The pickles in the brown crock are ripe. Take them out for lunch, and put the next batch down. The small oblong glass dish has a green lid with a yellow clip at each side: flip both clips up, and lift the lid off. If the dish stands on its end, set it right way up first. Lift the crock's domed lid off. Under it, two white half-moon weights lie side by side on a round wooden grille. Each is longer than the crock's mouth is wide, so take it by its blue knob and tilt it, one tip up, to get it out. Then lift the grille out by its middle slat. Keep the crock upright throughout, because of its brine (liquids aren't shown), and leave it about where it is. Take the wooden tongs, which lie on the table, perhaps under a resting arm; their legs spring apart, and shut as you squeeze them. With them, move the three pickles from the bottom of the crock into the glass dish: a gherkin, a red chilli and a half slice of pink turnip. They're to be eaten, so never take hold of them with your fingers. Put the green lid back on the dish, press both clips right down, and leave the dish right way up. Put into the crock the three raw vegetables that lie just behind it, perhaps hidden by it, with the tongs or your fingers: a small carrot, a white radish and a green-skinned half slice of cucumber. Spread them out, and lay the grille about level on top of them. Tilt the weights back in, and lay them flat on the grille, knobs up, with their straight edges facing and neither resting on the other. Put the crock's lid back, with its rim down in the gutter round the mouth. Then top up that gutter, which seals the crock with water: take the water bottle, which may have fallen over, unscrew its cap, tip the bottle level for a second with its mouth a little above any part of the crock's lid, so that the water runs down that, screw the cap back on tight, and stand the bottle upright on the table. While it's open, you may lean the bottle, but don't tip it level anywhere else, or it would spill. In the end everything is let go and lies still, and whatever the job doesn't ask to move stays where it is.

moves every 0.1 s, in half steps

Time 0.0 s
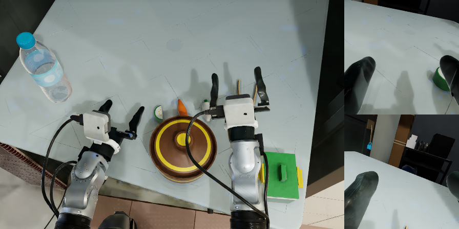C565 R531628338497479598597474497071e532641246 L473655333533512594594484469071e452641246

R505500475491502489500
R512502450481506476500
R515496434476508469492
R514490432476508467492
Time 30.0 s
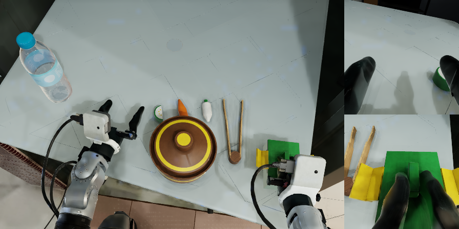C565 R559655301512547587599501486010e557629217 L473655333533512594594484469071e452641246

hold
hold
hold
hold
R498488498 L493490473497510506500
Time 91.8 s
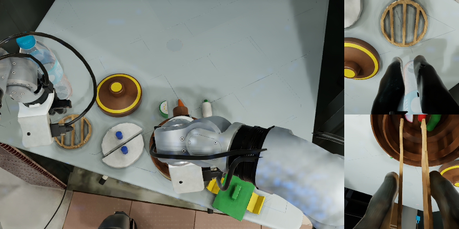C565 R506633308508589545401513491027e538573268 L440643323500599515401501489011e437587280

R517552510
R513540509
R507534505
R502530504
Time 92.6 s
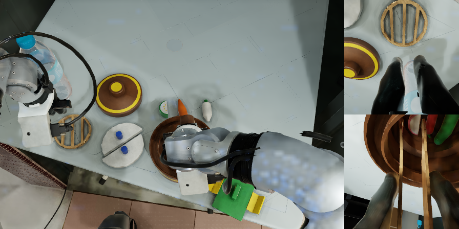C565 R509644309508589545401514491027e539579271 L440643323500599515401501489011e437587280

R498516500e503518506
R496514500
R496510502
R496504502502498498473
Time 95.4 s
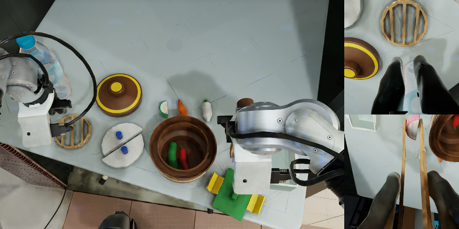C565 R529620303506593536400506500024e555571254 L440643323500599515401501489011e437587280

R561498491494506505490
R579492491495510507490
R551496492496506504490
R549510490496504504490
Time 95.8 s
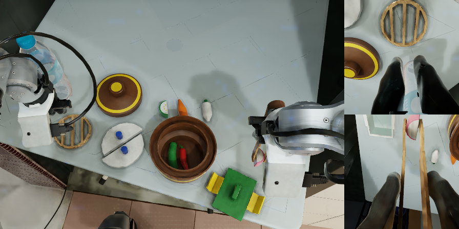C565 R540620302505594534400504505024e559574251 L440643323500599515401501489011e437587280

R559524489494506505490
R571528490494508505490
R548516495496506502490
R536516496
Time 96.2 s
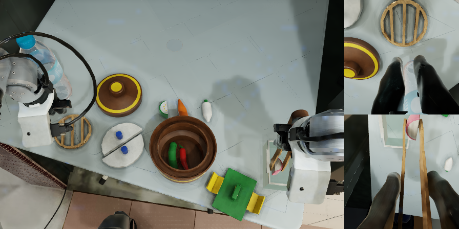C565 R550625299504595530400501508024e562578248 L440643323500599515401501489011e437587280

R530518497498502504490
R532520496
R526514499500504502490
R520510500
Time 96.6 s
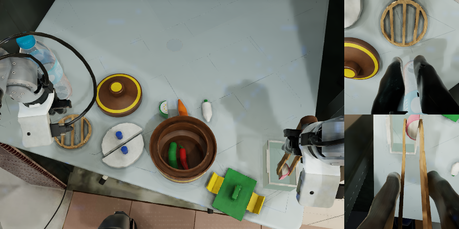C565 R555629298503596528400500509024e563580247 L440643323500599515401501489011e437587280

R516508500500504502490
R516508500
R514508498
R514508498500502502490
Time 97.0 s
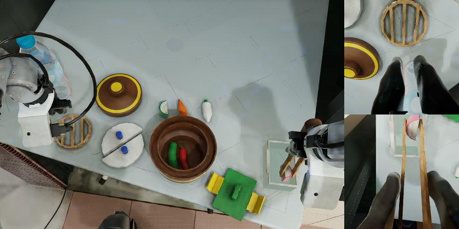C565 R557631298502596528401499511024e564581247 L440643323500599515401501489011e437587280

R514506498
R510502501
R504498502
hold
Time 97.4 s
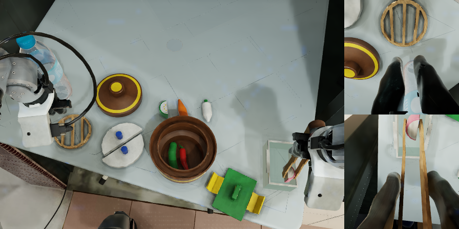C565 R559632298502596528401499511024e564581246 L440643323500599515401501489011e437587280

hold
hold
R497508510514502498490
R494516521530502497490
R489524527540500493490
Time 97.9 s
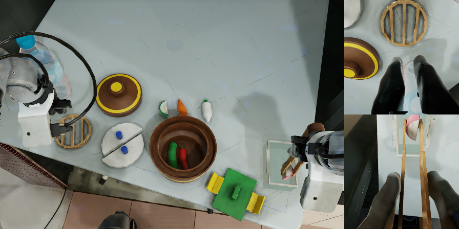C565 R559634299504593536401499513024e565583244 L440643323500599515401501489011e437587280

R484522532543498493490
R481530526532498496490
R482534518518498498490
R485534512508500499490
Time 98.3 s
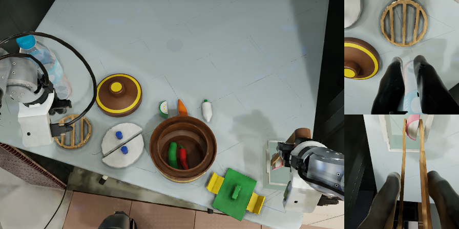C565 R556641302505587550401499512024e567586241 L440643323500599515401501489011e437587280

R491532505
R496528502
R498522502
R498518502
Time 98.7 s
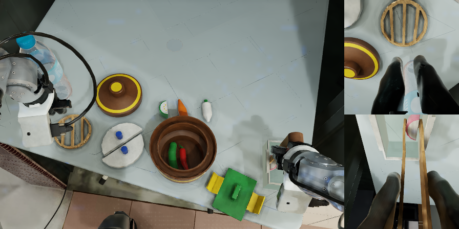C565 R555646303506586551401499512024e567588242 L440643323500599515401501489011e437587280

R500516500
R500514500
R500512498
R500512498
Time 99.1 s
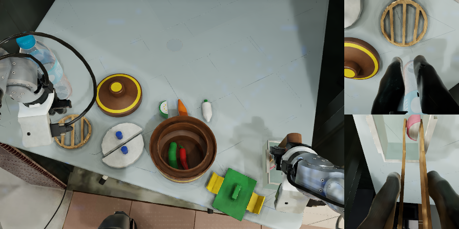C565 R555647303506585552401499512024e567588242 L440643323500599515401501489011e437587280

R500510498
R500508496
R500508496
R499508494
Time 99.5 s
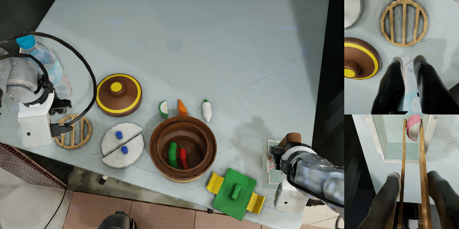C565 R555647303506585552401499512024e567588243 L440643323500599515401501489011e437587280

R502508496496498500514
R506508499
R506508497
R500504498498500500490
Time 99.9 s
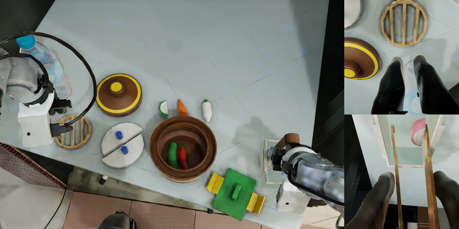C565 R556649303505586550401499511035e567589243 L440643323500599515401501489011e437587280

R502498502502502500489
R500496502502500500492
R500496502
R500496502
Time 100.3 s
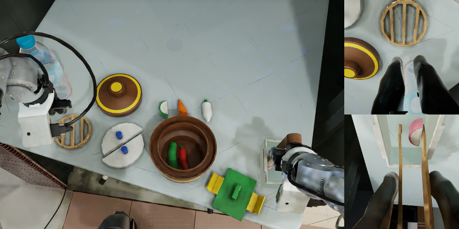C565 R556649303505586550401499511028e567589243 L440643323500599515401501489011e437587280

R502496502
R500496502
R500496502
R500496502
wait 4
R500472498
R500446496
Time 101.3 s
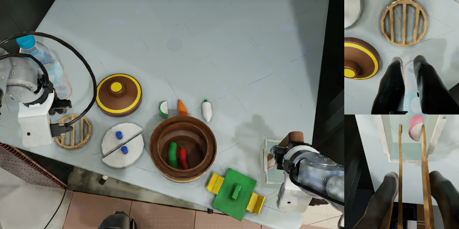C565 R556645304506585552401500511028e567587242 L440643323500599515401501489011e437587280

R497430492
R493430491494498503500
R461426490490496503500
R433420492486494502500
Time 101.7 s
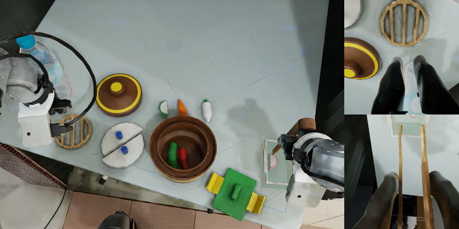C565 R553630303506586551401501510028e566583241 L440643323500599515401501489011e437587280

R414440492484492504500
R416460491484492504500
R422472491484494504500
R451482494490496503500
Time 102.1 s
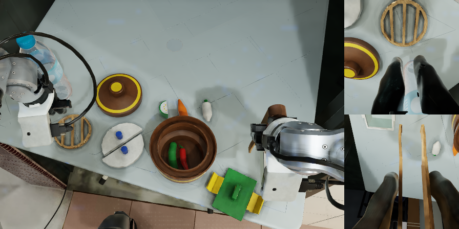C565 R539622303503589546400501504028e562578248 L440643323500599515401501489011e437587280

R449494496488498503500
R437502497488496503500
R417502499486494504500
R447502498490498503500
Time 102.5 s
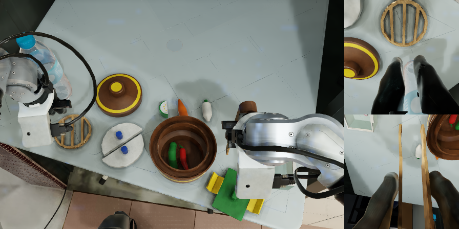C565 R527622303500592540400501499028e558576254 L440643323500599515401501489011e437587280

R447502498490498503500e478502533
R439502499490498501500e470502538
R421500499488494503500
R446496500492498503500
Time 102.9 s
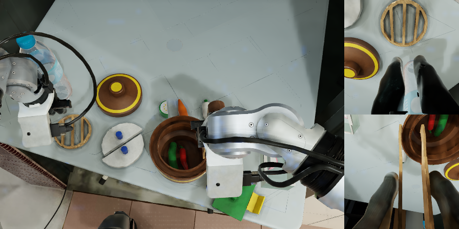C565 R516622302499594535400501495028e552576261 L440643323500599515401501489011e437587280

R458496501494500503500
R460498501494500503500
R458498501494498503500
R468498502
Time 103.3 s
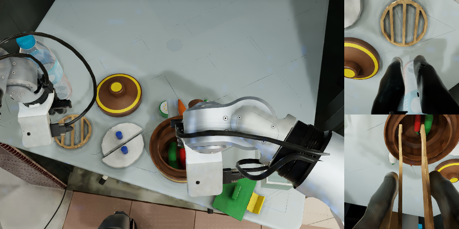C565 R509622302498595532400500493028e547575264 L440643323500599515401501489011e437587280

R474498501496500502500
R478498501
R480496500496500500500
R482496500
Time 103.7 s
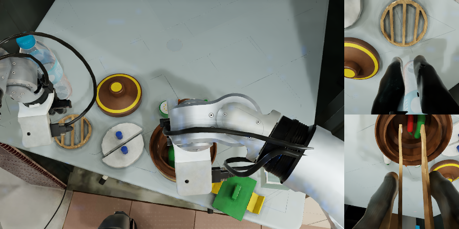C565 R505622302498595531400500492028e544575266 L440643323500599515401501489011e437587280

R482498500496500502500
R482498500
R488498501e486488500
R494498501e490488499
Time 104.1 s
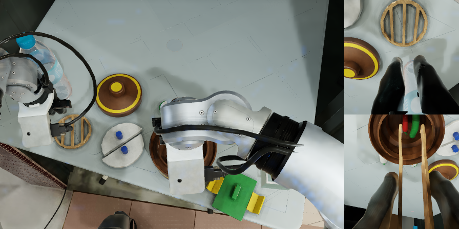C565 R503622302497595530400500491028e542574267 L440643323500599515401501489011e437587280

hold
R500504500
hold
hold
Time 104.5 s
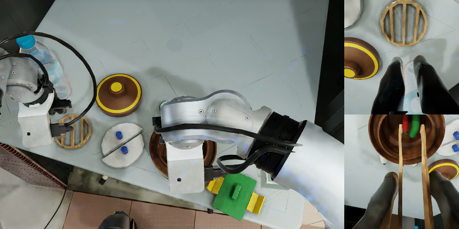C565 R503622302497595530400499492028e542573266 L440643323500599515401501489011e437587280

hold
hold
hold
R496504517514500502500
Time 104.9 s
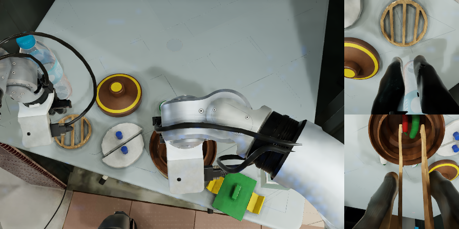C565 R503622302496595530400499492028e542574267 L440643323500599515401501489011e437587280

R494508535531500505500
R495536531529500503500
R496560519516500500500
R497566508506500499500
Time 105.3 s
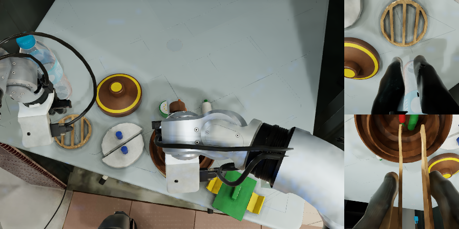C565 R502630306495592540400498492028e543577268 L440643323500599515401501489011e437587280

R491562507
R489556507
R487550508
R491536507
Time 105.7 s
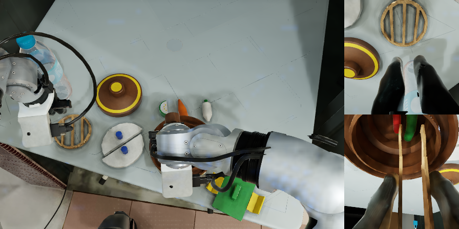C565 R500640306495591540400498492028e541583271 L440643323500599515401501489011e437587280

R495530507
R499524506
R500522504
R500518502
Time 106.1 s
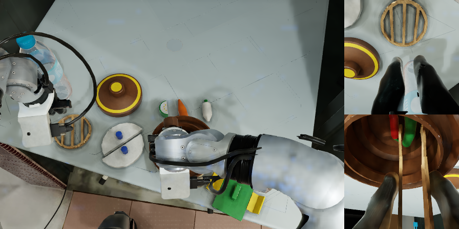C565 R499644307495591541400498492028e540585272 L440643323500599515401501489011e437587280

R500516502
R498516502
R498512500
R500510502
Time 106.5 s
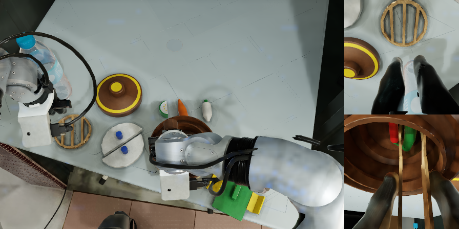C565 R499647307495591541400498492028e540587273 L440643323500599515401501489011e437587280

R500510502
R498506502502500500472
R498502502502500500472
R500500502502500500477
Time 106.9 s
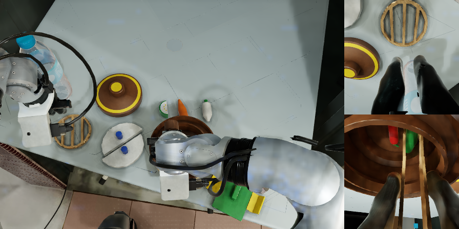C565 R499648307495591541400498492023e539588273 L440643323500599515401501489011e437587280

R500500500502498500478
R500500500502498500478
hold
hold
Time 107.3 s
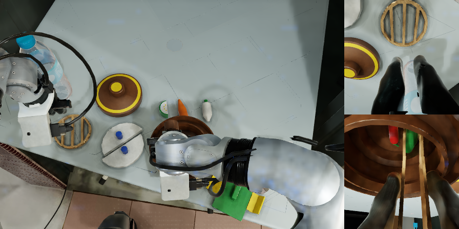C565 R499648307495591541400498492023e540588273 L440643323500599515401501489011e437587280

hold
hold
R504466500
R508430499
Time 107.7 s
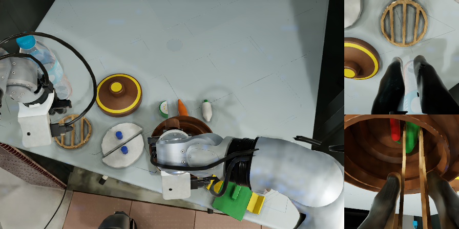C565 R500645308495590543400499492023e540586272 L440643323500599515401501489011e437587280

R514398498
R515390494
R529398491494500501490
R539408487492502503490
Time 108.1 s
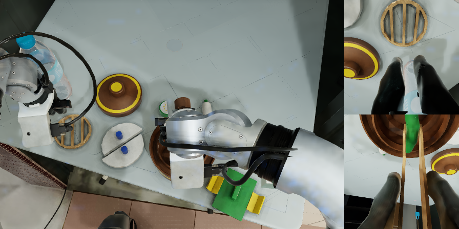C565 R505626308496590543400499493023e544576266 L440643323500599515401501489011e437587280

R555448486490504503490
R567478484488506501490
R575498485488506501490
R577502485488506499490
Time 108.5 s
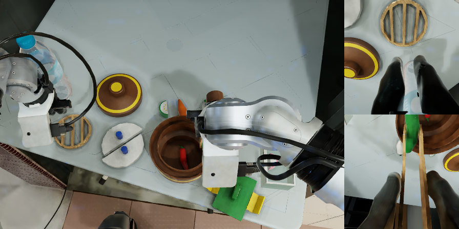C565 R516621306497592539400498497023e551574261 L440643323500599515401501489011e437587280

R579502487490506501490
R577502487490506501490
R579504489490506499490
R579504489490506499490
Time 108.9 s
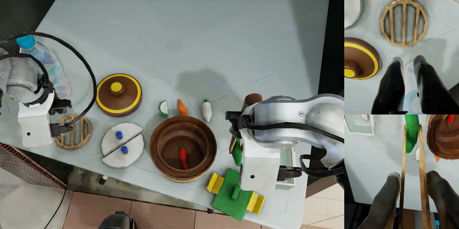C565 R532621304498594534400497503023e557576255 L440643323500599515401501489011e437587280

R579504489490506499490e520518484
R577516489490506501490e521524488
R572524492492504501490
R566524494494504501490
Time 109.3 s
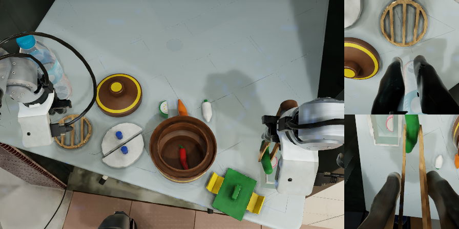C565 R546624302500596528400498508023e561580252 L440643323500599515401501489011e437587280

R544516497
R532518496498502500490
R526522497
R526524497498502500490
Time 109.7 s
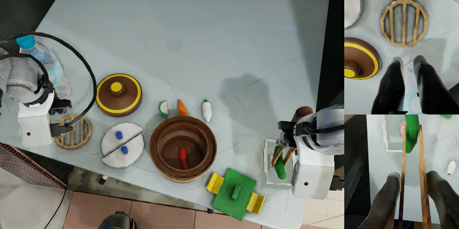C565 R553629301501597526400498509023e562582251 L440643323500599515401501489011e437587280

R522516499
R518512500498502502490
R514512500
R512510501
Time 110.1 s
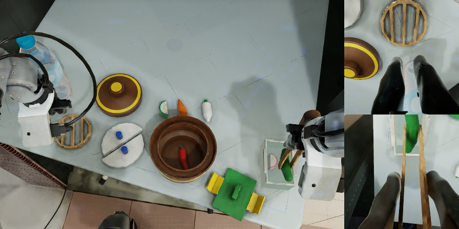C565 R556631301501597525401499511023e563584251 L440643323500599515401501489011e437587280

R510510499
R510510499498502500490
R510510499
R504506500
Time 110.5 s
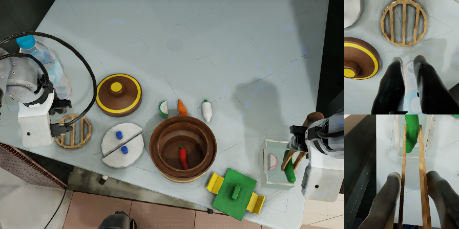C565 R559633300502597525401499512023e563585251 L440643323500599515401501489011e437587280

hold
hold
hold
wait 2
R498506502514498500490
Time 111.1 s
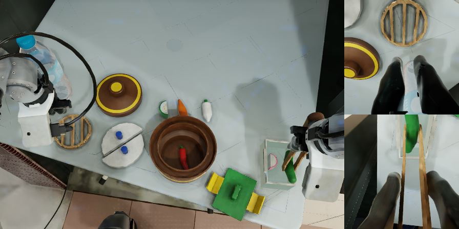C565 R559633300501597525401498512023e563586250 L440643323500599515401501489011e437587280

R501510506530498499490
R503514512541496493490
R498512518545494493490
R504524516532496494490
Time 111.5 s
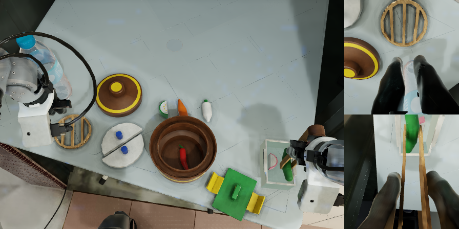C565 R560638300502590543401497511023e567588241 L440643323500599515401501489011e437587280

R510530513520496496490
R513530511510498497490
R513530505
R508526503
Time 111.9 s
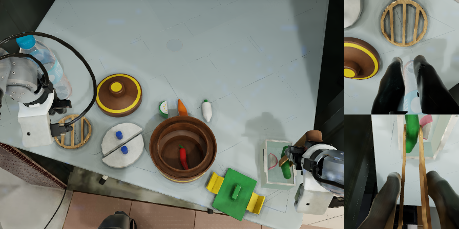C565 R561644301502588548401497510023e568590240 L440643323500599515401501489011e437587280

R504524502
R502520502
R502518500
R502512500
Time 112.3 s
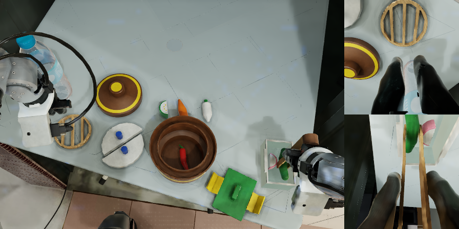C565 R561647301503588548401497510023e568591240 L440643323500599515401501489011e437587280

R502510500
R502508500
R502506500
hold
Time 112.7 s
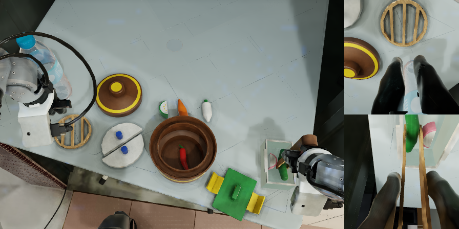C565 R561648302503587548401497510023e568592240 L440643323500599515401501489011e437587280

hold
hold
R498502502500500500514
R496502504
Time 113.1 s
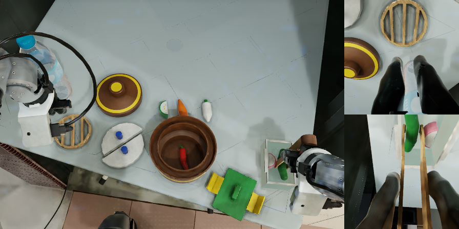C565 R561648302502587549401497510030e568592240 L440643323500599515401501489011e437587280

R496502504
R502500502500500500491
R502500500500500500490
R502500500500500500494
